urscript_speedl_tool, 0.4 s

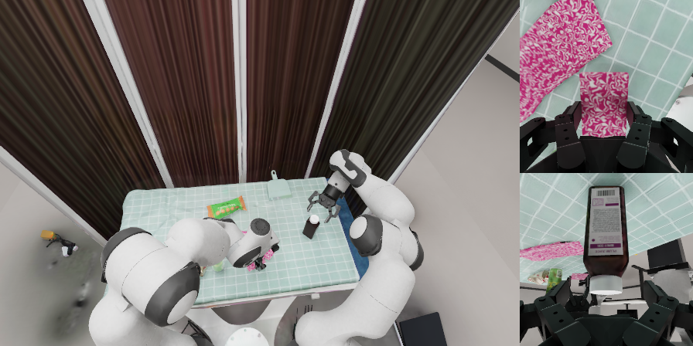R 288 1000 574, -53 58 -62, 76 0 -65, 85. L 3 1081 394, -5 100 1, 50 4 -87, 52. Camera 1161, 2 77 64, 100 -2 0

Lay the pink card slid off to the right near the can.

speedl(in_tool([0.000, 0.000, 0.000, 0.00, 0.00, 0.00]), a=5) # right
rq_move(1) # right
speedl(in_tool([-0.119, 0.031, 0.002, -0.03, 0.05, 0.41]), a=5) # left
rq_move(98) # left
